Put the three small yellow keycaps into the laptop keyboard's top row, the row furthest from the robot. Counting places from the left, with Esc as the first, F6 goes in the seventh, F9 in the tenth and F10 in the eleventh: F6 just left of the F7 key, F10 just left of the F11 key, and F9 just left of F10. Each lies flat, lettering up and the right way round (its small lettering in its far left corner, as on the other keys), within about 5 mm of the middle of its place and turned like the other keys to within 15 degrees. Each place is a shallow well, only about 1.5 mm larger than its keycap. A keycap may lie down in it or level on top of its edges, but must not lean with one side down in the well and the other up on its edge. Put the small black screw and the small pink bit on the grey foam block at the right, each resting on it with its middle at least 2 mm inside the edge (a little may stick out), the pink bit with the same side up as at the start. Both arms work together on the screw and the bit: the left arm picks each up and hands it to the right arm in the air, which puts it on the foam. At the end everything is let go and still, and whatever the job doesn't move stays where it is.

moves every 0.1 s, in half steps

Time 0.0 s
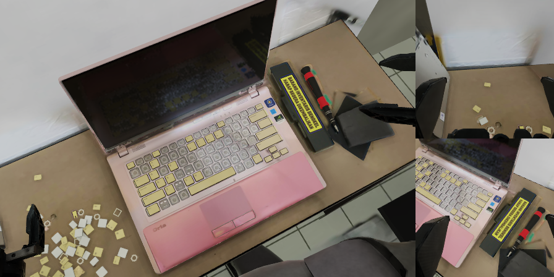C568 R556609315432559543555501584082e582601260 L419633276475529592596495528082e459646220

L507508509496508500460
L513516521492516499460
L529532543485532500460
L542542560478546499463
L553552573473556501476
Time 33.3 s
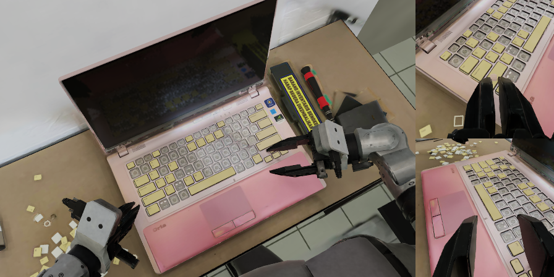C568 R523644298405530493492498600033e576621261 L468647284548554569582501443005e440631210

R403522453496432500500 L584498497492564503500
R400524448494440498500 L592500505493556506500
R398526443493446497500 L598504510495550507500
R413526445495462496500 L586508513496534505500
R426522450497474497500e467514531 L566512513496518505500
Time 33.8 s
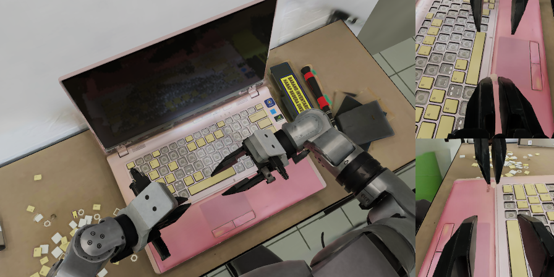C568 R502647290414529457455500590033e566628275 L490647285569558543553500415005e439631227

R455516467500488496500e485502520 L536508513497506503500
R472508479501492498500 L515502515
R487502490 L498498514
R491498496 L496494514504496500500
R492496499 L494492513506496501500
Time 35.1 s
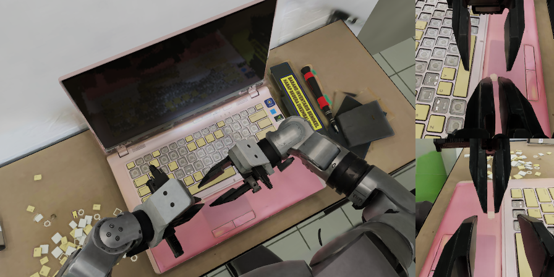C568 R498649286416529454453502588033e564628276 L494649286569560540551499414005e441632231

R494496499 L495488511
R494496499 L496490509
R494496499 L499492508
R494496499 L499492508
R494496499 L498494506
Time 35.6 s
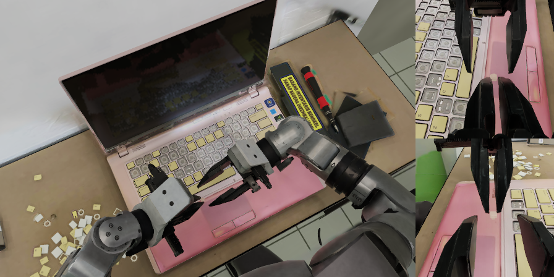C568 R498649286416530454452501588033e564628277 L493649286569559541552499414005e441632231

L498494506
L498494506
L498494506
L498494506
L498494506
L498496506
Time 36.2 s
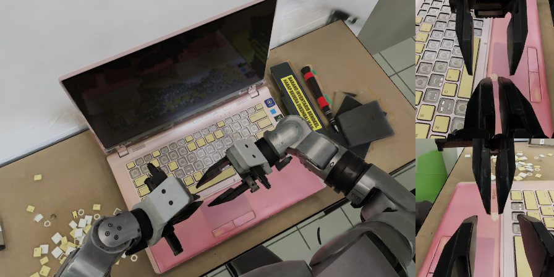C568 R497649286417530453451501587033e564628277 L493648287569559542552500415005e441632231

L498496504
hold
hold
hold
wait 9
R498500499500500500472
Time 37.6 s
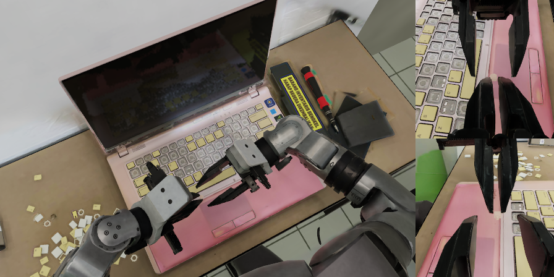C568 R497649286417530453451500587027e564628277 L493648287569559542552500415005e441632231

R498500499500500500472
R498500499500500500485
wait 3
R501498498500500500506
hold
hold
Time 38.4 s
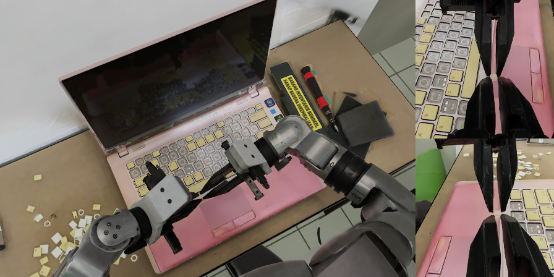C568 R497649286417531454452501588005e564628277 L493648287569559543553500415004e441632231

hold
hold
hold
L503500499502500501510
L503500499502500501510
L503500499500502500507
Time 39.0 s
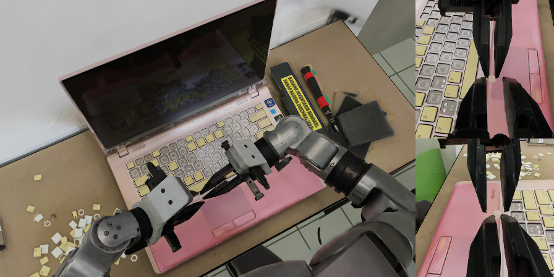C568 R497649286416531454452500588005e564628277 L493647287569558543552501415013e441632231

L500502500
hold
hold
hold
R516494509500504500500 L489496495
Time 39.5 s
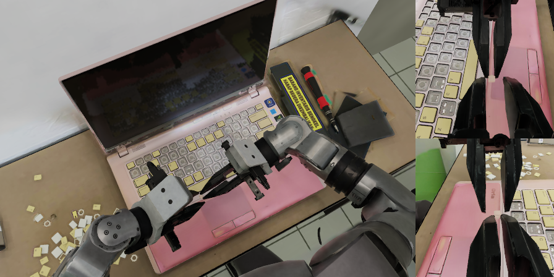C568 R497649286416530454452500588005e565627276 L493647287569558542552500414014e441631231

R531490518500506500500 L480490491499496502500
R561488535501524498500 L454482491498490504500
R580486546502542496500 L438478488496486505500
R590486548502558494500 L420484498492476508500
R584480547505564498500 L418486504492472509500
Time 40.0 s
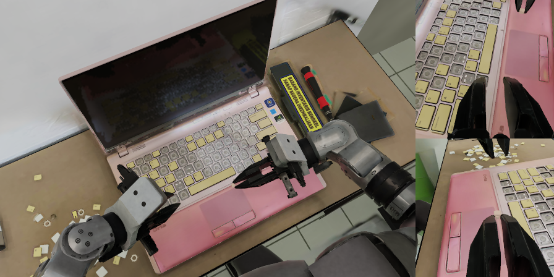C568 R513647291408531475475504597005e574621267 L481644286562562547560501420014e437627227

R579480545505568498500 L414494508488472512500
R579482545508570497500 L408502512485476515500
R578484541507572494500 L412508512485490515500
R579488539507574494500 L417514510484502517500
R578490536503576493500 L429518504484516517500
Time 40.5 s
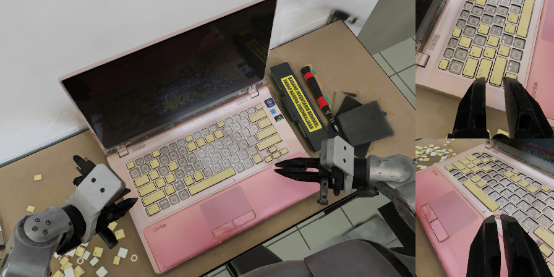C568 R529644296410533527529502596005e581612248 L464645288551574545566501425014e432619226

R579492534503576493500 L438520502486524518500
R580496532500576491500 L444522498486530518500
R584500532497576492500 L449522497488532519500
R589504532495576491500 L451522496489534519500
R593508532494576493500 L454520495491536520500
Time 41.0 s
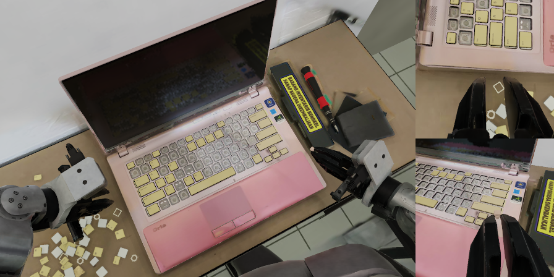C568 R544642303440535572577501564005e579608234 L454649288549583525545500411014e431613230

R598514536494574493500 L459520495492538518500
R605520539492572492500 L460520496494538519500
R612534549492556492500 L460520496494536519500
R618544555492542494500 L460520496496536520500
R609566556492526492500 L462524497498534519500e505484524
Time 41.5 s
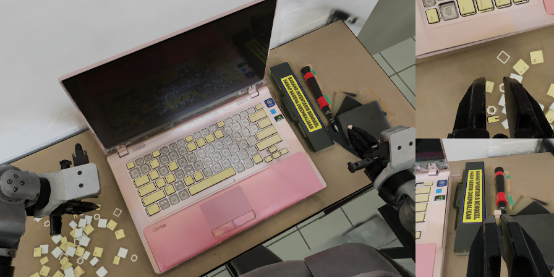C568 R560645314471536589595502530005e578612234 L449654287543590508519500402014e432612235

R594580550492514492500e496558555 L466526498499534517500e505484524
R565584531491506492500 L476530496499526513500
R546582515490504489500 L484532497500518509500
R530562500489504491500 L489520500501508507500
R522544494492504492500 L493512501
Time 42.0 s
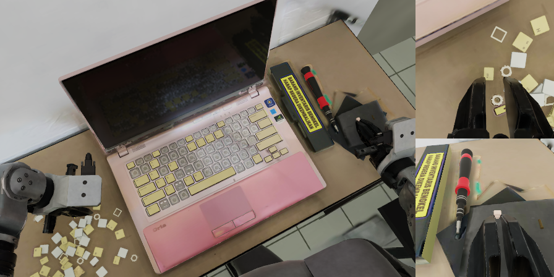C568 R570658324476537590597503525005e576623244 L445660286535594499498500400014e433611239

R517526490494502493500 L495504502
R513518490494502493500 L496500505e498488504
R513514490494502493500 L494498504e498488504
R513512490494502493500 L497494503
R512512492494502493500 L495496502
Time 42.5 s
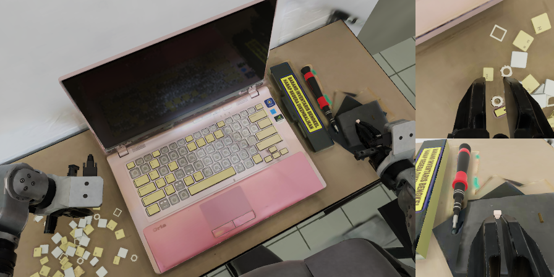C568 R571660323476537590597503524005e575624245 L445661286534594498497499400014e433611240

R512512492494502493500 L494494504
R512512492494502493500 L496494505
R510510491494500493500 L496494505
R510510491494500493500 L496494505
R510510491494500493500 L496492505
R512510492494502493500 L496492505
R513510490494502493500 L496494505
R509508493496500494500 L496494505
R509506495 L496494505
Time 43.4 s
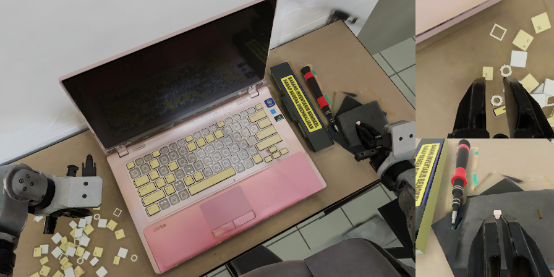C568 R571660323477539589597502524005e575624244 L445661286534594499498499400014e433610240

R509506495 L496494505
R511506496 L496494505
R511506496 L498494504
R511506496 L498494504
R508506497 L498494504
R508506497 L498496504
R508506497 L498496504
R508506497 L498496504
R508506497 L498496504
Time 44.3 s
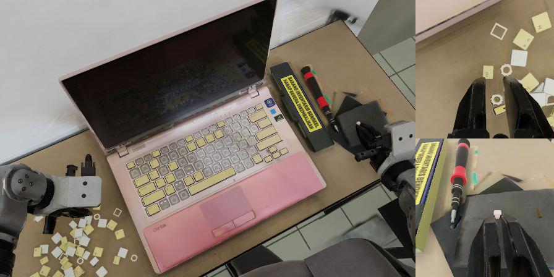C568 R571661323477539589597501524005e575624244 L445661286534594499499499400014e433610240

R508504497 L498496504
R508504497 L498496504
R508504497 L498494504
R508504497 L500498504
R506504496 L502500505
R506504496 L505508509501500498500
R506504496 L508514508
R506504496 L504516506
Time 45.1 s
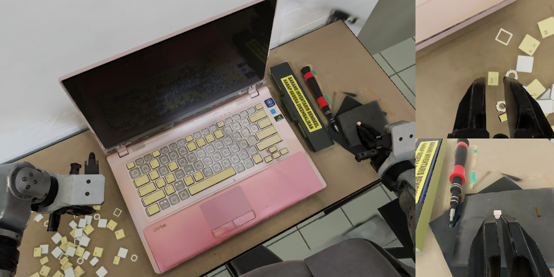C568 R571661323477540589597501524005e575624244 L446662287535594499498500400014e434611241

R506504496 L501516503
R506504496 L501512503e500492504
R506504496 L500508500e498488504
R506504496
R505502498
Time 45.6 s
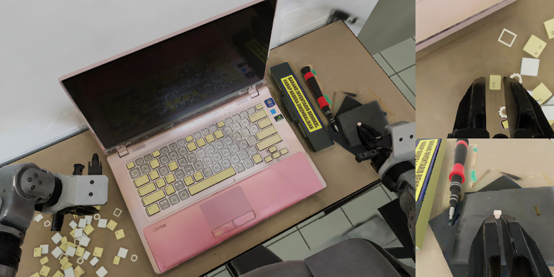C568 R572661322478540589597501524005e575624244 L447664288535594499498500400014e434610242

R503502499
hold
hold
L498500499499500502493
L498500499499500502493
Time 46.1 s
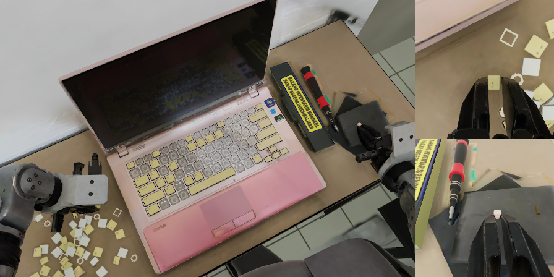C568 R572661322478540589597500524005e575624244 L447664288535594500498501400011e434610242

hold
hold
L500498500
L500494500
L500496500
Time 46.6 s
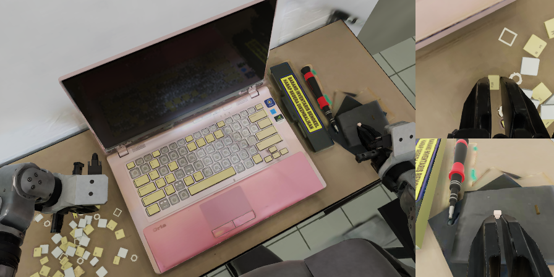C568 R572661322478540589597500524005e575624244 L446664288534594499499500400009e434610242

L502496501
L501496503
L501496503
L500496504
L500496504
L500496504
L501496503
L501496503
L501496503
L501496503
L501498503
L501498503
L501498503
L501498503
L501498503
L501498503
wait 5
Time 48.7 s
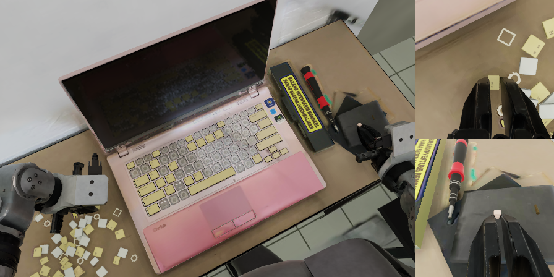C568 R572661322478540589597500524005e575623244 L446664288534594499499500400009e434609241

R500500500500500500514 L499480502
R502500501500500500512 L499464502
R500498500500500500506 L507434509508494492500
R500494500 L517414516516486483500
R499488497 L548436534524478480500
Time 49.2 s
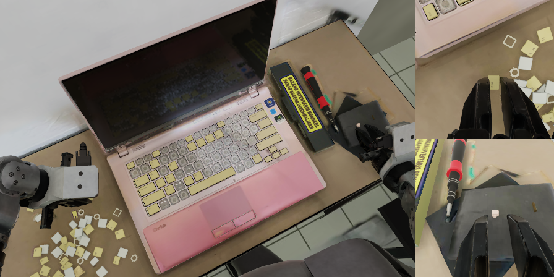C568 R572661322478541588597500524016e576623244 L447652290537592507503507400008e432605240

R498482499 L577468549527474479500
R499478497 L599490558520472485500
R498476495 L602496557511472490500
R499478493 L606498557505474493500
R500478491 L600500556502472496500
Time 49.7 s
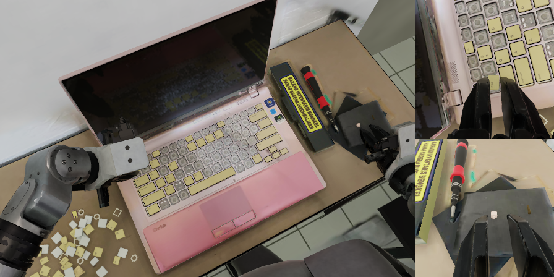C568 R573658320478542588597499524016e577620242 L468649302543587526522518404009e436606246

R500480489 L602502557501472498500
R501482487 L597504557500470500500
R499484487 L595508558497472501500
R502484486 L590510563497472501500
R502484486 L573516562499474502500
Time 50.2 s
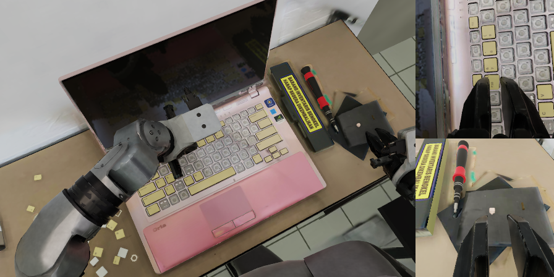C568 R574655317479542588597498524016e577618239 L491650314539586532536518408009e451609260

R501486487 L560522559499478502500
R500488489 L541522546499486502500
R500490491 L522520540501490503500
R499492493 L507516525
R500494496 L501514513
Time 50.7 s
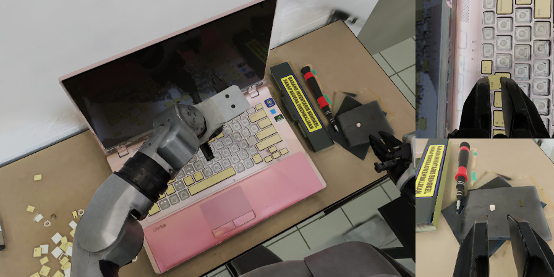C568 R575654315478542588597499524016e577616237 L502654323536586535545517412009e468609266

R499494497 L497508507
R500496500 L499504502
hold
hold
hold
hold
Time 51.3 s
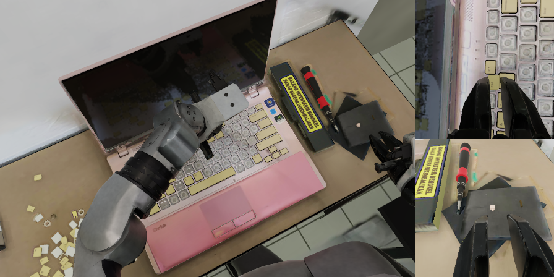C568 R575653315478541588597499524016e577616236 L501654324536586535546517413009e468609266

hold
hold
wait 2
L499504502
L497508503
L493512506
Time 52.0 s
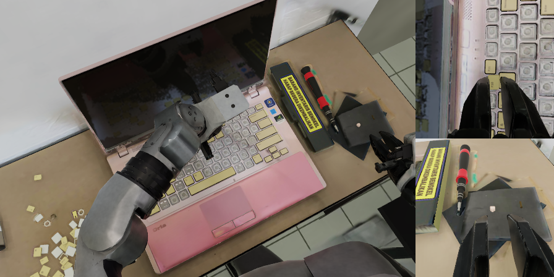C568 R575653315478541589597500524016e577616236 L501655324535587535545518412009e469609266

L491516505
L494514504
L495510502
L497506501
L498506499
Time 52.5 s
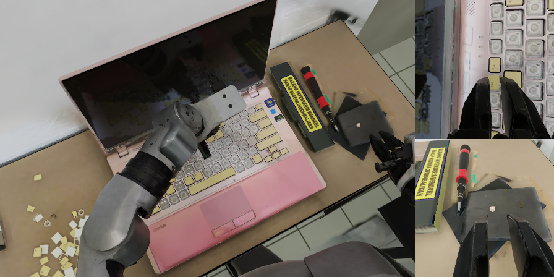C568 R575653315478541589597500524016e577616236 L500656325535587535545518412009e469610266

L498506499
L498504499
L498504499
L498504499
L498504499
L498504499
L498504499
L498504499
L498504499
L498504499
L498504499
hold
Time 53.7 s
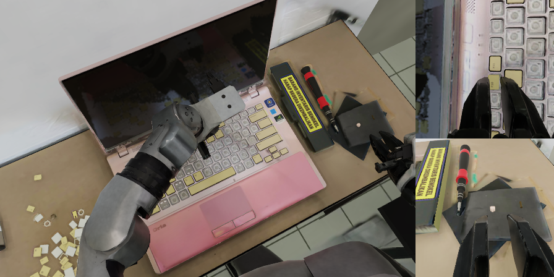C568 R575653315478541589597500524016e577616236 L500657325535587535545518412009e469610266

hold
hold
hold
L500500500500500500511
L500500500500500500511
L500500500500500500507
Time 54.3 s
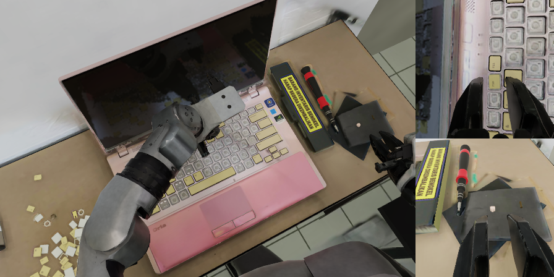C568 R575653315478541589597500524016e577616236 L500657325535587535545517412018e469610266

hold
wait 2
L498490495
L493482491501498498500
L479470478502492494500
L467464470504484491500
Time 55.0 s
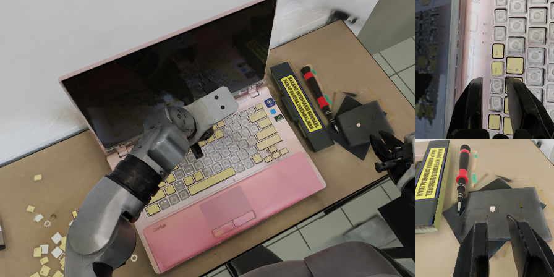C568 R575653315478541589597500524016e577616236 L495655323534586538549518415019e463611264

L448464458506476487500
L432466455509470484500
L419468452512466481500
L409468454516462483500
L406470455521462483500
